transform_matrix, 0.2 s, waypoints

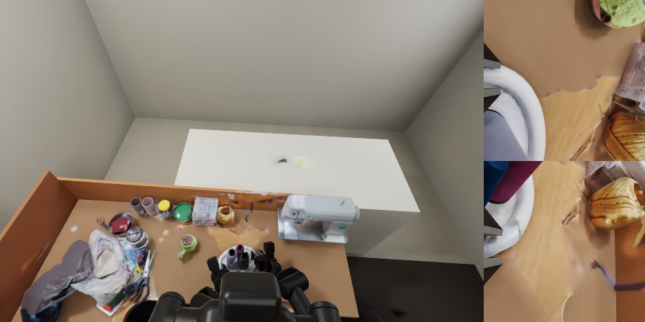R 377 -51 23, 63 45 -64, 38 -89 -25, 23. L 290 126 26, 64 14 -75, 39 -90 16, 20. Camera -42 23 1329, 63 2 -78, 6 -100 2
right matrix: 0.677 0.381 0.630 0.377 0.086 -0.891 0.447 -0.051 0.731 -0.248 -0.635 0.023; gripper: 0.023
left matrix: 0.658 0.393 0.642 0.290 0.401 -0.905 0.143 0.126 0.637 0.163 -0.753 0.026; gripper: 0.020

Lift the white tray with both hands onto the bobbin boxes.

right matrix: 0.670 0.373 0.642 0.382 0.078 -0.895 0.439 -0.048 0.738 -0.244 -0.629 0.050; gripper: 0.000
left matrix: 0.660 0.384 0.646 0.295 0.398 -0.908 0.133 0.129 0.637 0.169 -0.752 0.051; gripper: 0.000
